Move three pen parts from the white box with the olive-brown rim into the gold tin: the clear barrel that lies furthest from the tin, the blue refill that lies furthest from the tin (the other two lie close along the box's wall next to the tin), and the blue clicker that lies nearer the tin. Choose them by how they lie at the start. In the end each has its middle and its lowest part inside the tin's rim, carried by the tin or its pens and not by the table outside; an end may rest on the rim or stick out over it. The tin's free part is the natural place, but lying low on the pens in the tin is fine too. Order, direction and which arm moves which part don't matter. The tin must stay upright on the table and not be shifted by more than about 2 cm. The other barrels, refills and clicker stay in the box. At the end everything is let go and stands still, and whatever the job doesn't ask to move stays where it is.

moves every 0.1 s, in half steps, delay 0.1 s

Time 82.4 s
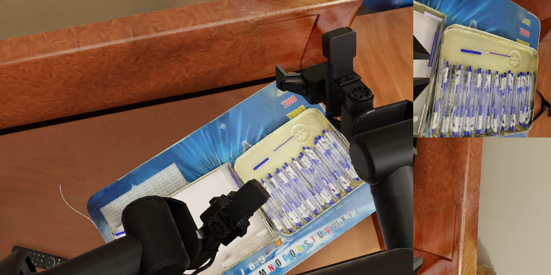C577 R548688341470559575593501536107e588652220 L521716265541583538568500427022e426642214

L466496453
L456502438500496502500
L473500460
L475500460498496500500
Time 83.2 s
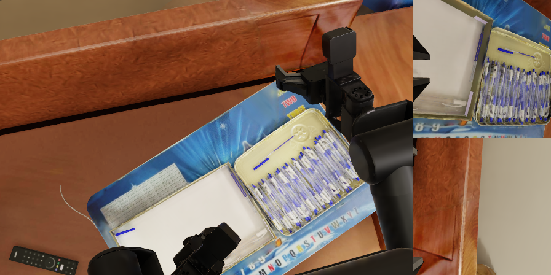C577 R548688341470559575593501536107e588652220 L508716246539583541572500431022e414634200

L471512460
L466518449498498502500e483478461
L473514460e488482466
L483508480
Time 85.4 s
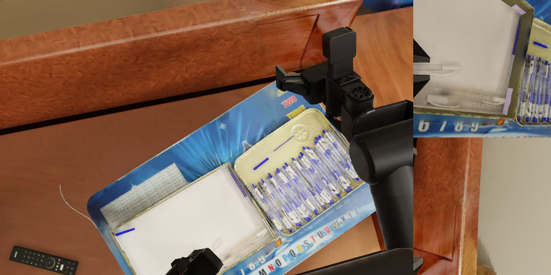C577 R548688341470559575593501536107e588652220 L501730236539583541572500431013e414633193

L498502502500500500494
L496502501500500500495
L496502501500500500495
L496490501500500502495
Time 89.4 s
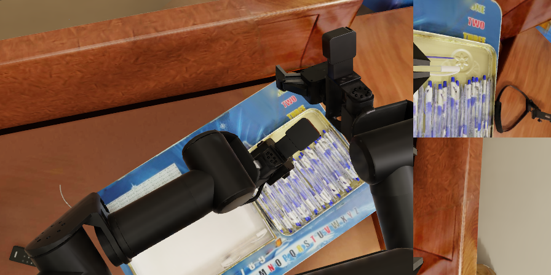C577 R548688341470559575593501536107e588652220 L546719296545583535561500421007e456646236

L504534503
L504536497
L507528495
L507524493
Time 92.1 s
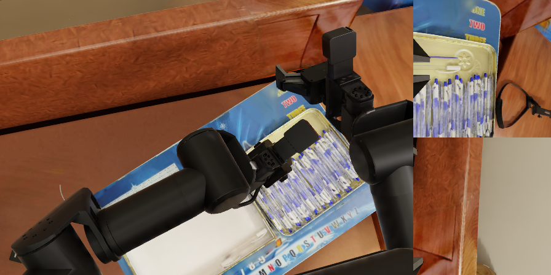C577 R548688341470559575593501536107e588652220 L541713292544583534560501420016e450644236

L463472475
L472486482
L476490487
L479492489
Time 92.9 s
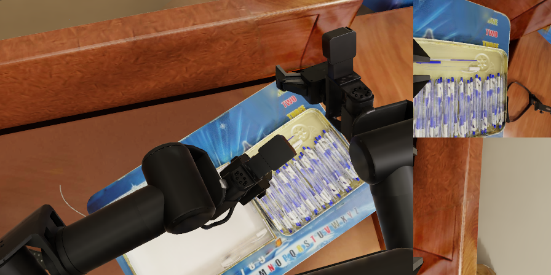C577 R548688341470559575593501536107e588652220 L531706284545583534560500420016e437643230

L487494494
L490494497
L494498499
L496498501
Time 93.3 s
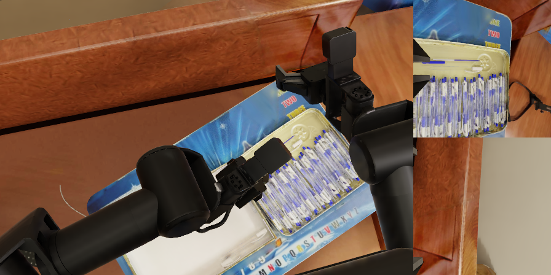C577 R548688341470559575593501536107e588652220 L529705282545583534560500420016e435643228

L496498501
L497498504
L497500504
hold
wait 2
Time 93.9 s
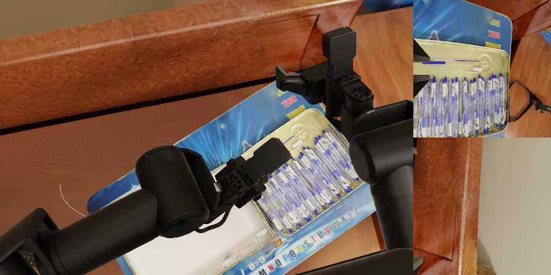C577 R548688341470559575593501536107e588652220 L529705282544583534560501420016e435643228

hold
hold
hold
hold
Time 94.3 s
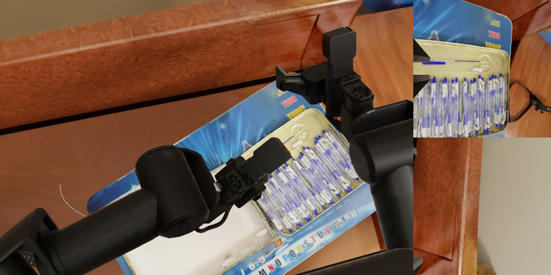C577 R548688341470559575593501536107e588652220 L529705283544583534560501420016e435643228

hold
hold
hold
hold
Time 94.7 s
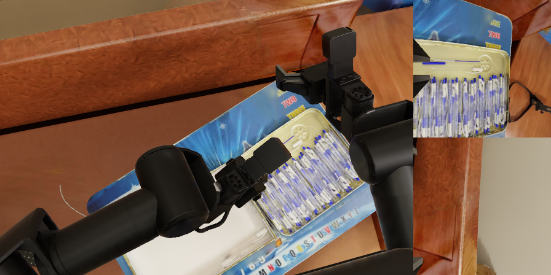C577 R548688341470559575593501536107e588652220 L529705283544583534560501420016e435643228

hold
hold
hold
hold
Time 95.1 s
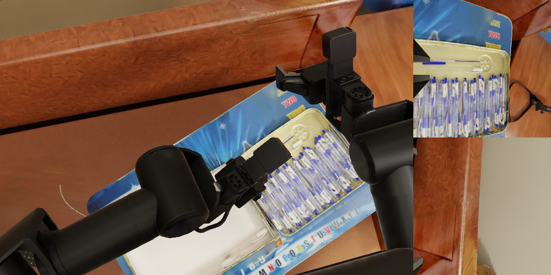C577 R548688341470559575593501536107e588652220 L529705283544583534560501420016e435643228

done
